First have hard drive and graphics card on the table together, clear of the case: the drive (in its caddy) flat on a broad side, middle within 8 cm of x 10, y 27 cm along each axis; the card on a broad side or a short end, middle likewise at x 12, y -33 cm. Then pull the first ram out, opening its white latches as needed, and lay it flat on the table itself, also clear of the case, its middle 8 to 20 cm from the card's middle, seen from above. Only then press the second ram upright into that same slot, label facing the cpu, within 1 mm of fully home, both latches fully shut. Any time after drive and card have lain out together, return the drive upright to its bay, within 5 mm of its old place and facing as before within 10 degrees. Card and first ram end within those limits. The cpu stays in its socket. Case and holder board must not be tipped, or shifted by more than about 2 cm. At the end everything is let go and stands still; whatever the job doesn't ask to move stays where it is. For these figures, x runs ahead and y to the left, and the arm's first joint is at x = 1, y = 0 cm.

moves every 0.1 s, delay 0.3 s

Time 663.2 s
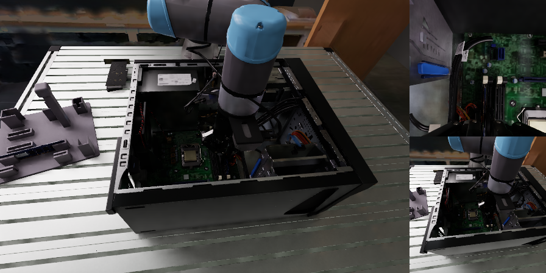C552 R520610322500600501401500488012

R496499528509500501493
R498499517504500501493
R498499511502500500493
R498499508
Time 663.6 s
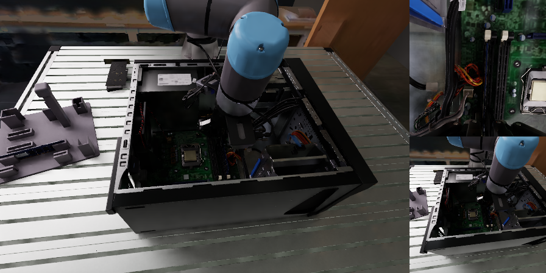C552 R518610335497597523401500488012

R498499509
R497500510
R497500510
R497500509
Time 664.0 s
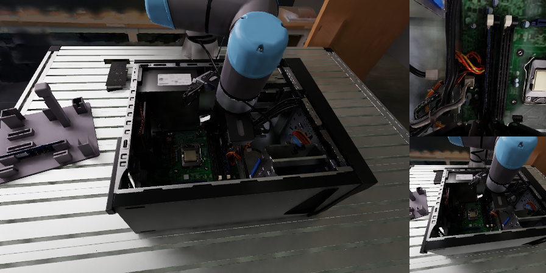C552 R518610339497597526401500488005

R498500507
R498500505
R498499503
R498499502
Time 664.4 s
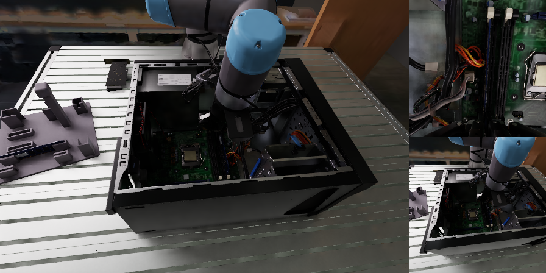C552 R518610340497597526401500487005

R498499502
R498500502
R499500502
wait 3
R499500497500500500514
R500500492500500500507
R501499481495500500507
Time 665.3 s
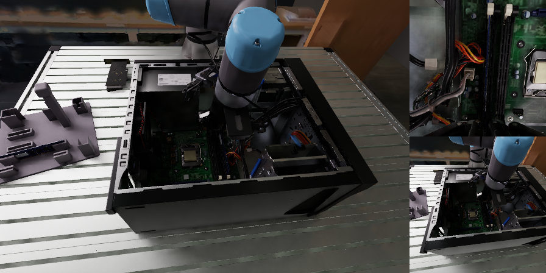C552 R518610341497597525401500488005

R502498471489500499507
R504496461482500498500
R506495455477500497500
R506496461479500497500
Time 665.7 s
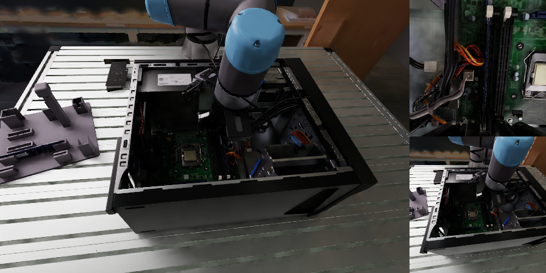C552 R518610340497597525401500488015

R505495467482500497500
R502496477487501498500
R501497486492501499500
R500498492495501499488
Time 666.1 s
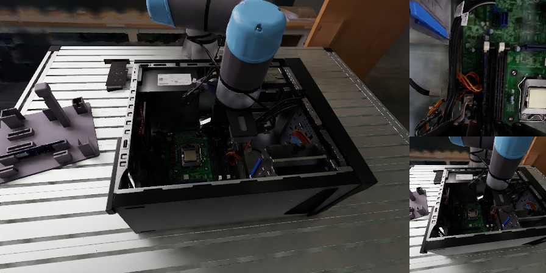C552 R519609330499600509401500487012

R499499496498500500488
R499499498499500500488
hold
hold
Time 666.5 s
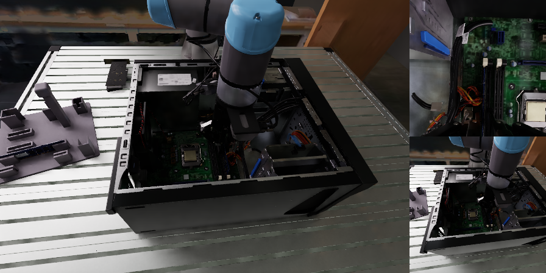C552 R519608326500600501401500488012

hold
hold
R499495499
R499491499
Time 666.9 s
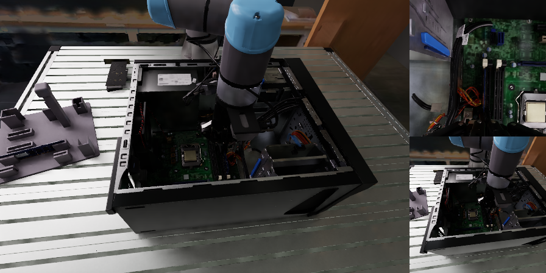C552 R519608326500600501401500488002

R499485499
R500479500
R499464500
R499451500
R495431499
R492415499
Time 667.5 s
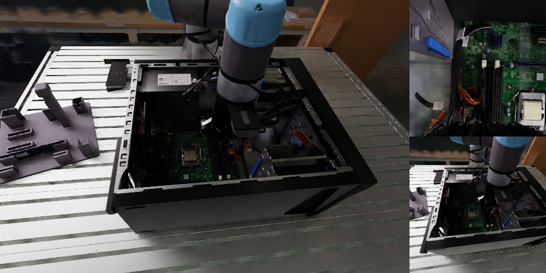C552 R519605326500600500401500488002

R489403499
R487395499
R481400503500500498498
R474407507500500497498
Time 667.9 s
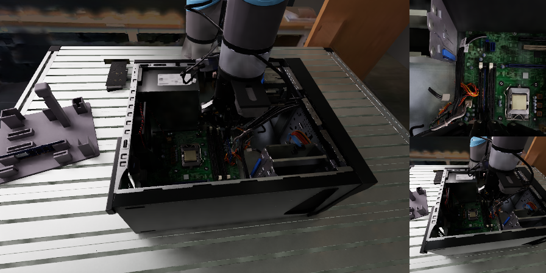C552 R518591325500600500401500488002

R458428517501500492498
R444447525501500489498
R428468535502500484498
R416483541502500481498
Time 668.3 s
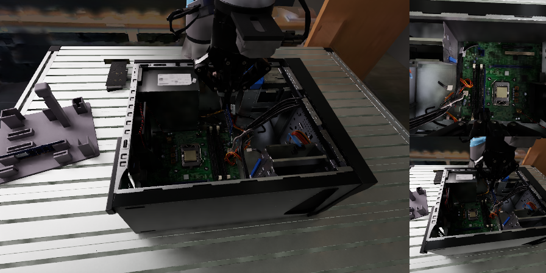C552 R514567325501600500401501488002

R409492546502500479498
R405497548502501478498
R403500550502501478498
R402501550502501477498
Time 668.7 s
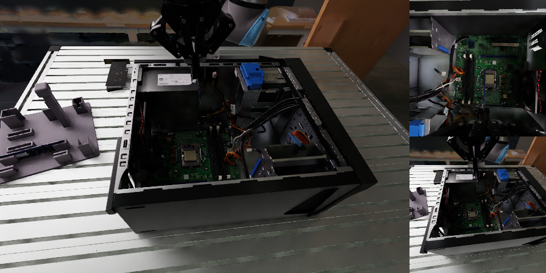C552 R498557333512599502402513488002

R401502551502500477498
R400503551502500477498
R400503551502500477498
R400503551502500477498
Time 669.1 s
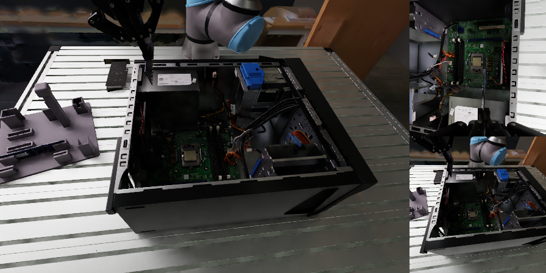C552 R474557345530595505405530488002

R400504552503500477498
R400504552503500477498
R402512553502500478498
R404520554502500479498
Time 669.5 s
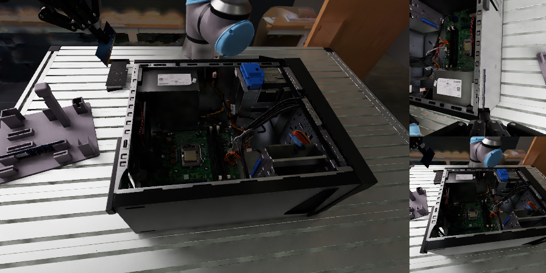C552 R451558356547588507413548489002

R411536554502500482498
R417549554502500485498
R429565553501500489498
R440577551501500492498
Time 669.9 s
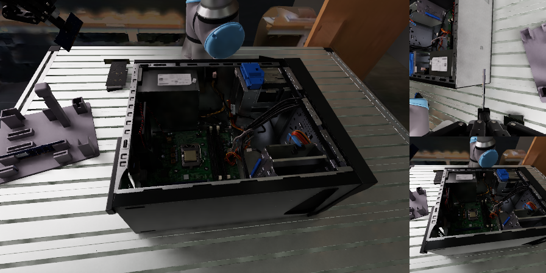C552 R427560369563578509423563490002

R450587548500500495498
R457593546
R466589539
R473584533
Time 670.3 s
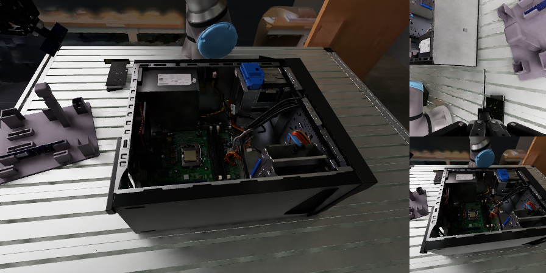C552 R409574381570571509430571491002

R482575524
R488567516
R494555510
R497544505
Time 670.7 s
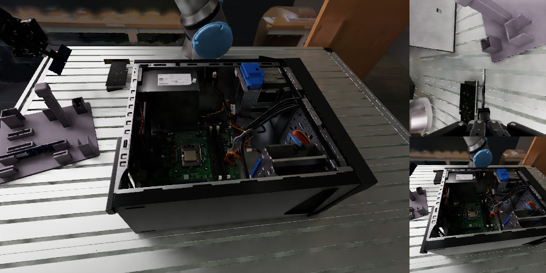C552 R400595391571569509431572491002

R499533503
R500526501
R501517501
R501511500
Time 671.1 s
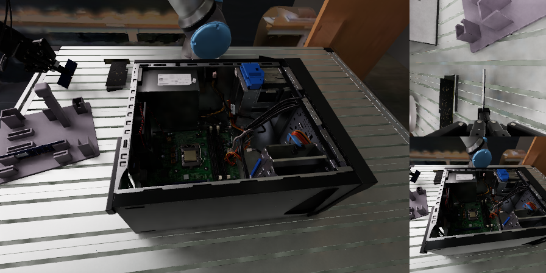C552 R397608394571569509431572491002

R501506500500501500514
R501504500500501500510
R501502500500501500510
R501502500500500500510
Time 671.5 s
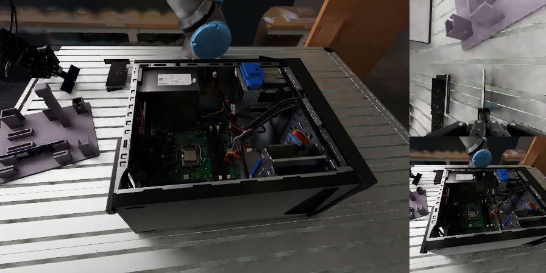C552 R397613394571569509431572491002

hold
hold
hold
hold
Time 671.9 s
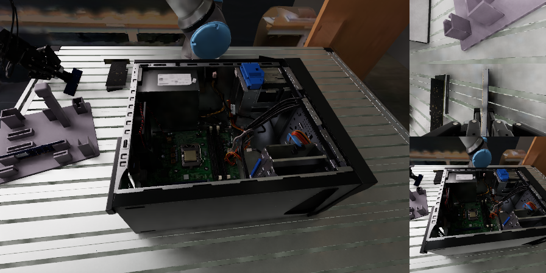C552 R397613394571570509431572491012

hold
R496496499
R491491498
R486482497
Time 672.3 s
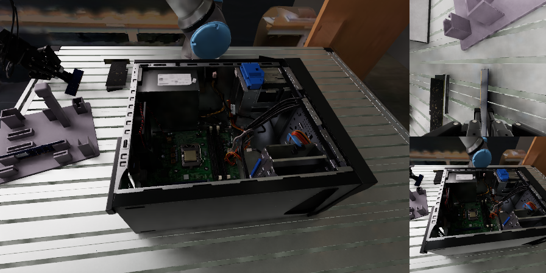C552 R397614394571570509431572491012

R483473496499498500500
R485455493497493501500
R488439491495489503500
R491420486492483505500
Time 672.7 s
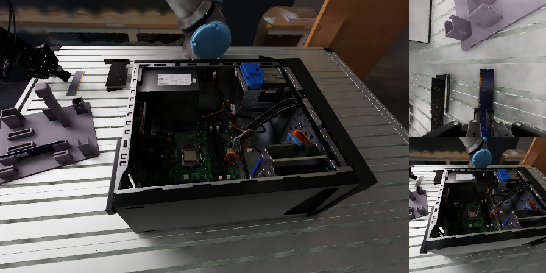C552 R396612394571570509431572491012

R492406482490478506500
R497408470486469508500
R501413459483462510500
R507431445479454512500
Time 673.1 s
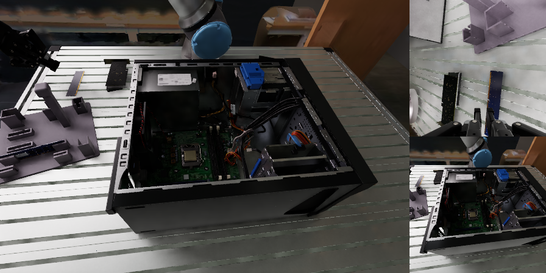C552 R393599393569571512431570483012

R511447434476448514500
R515462426474444514500
R517473421473442515500
R519479419473441515500
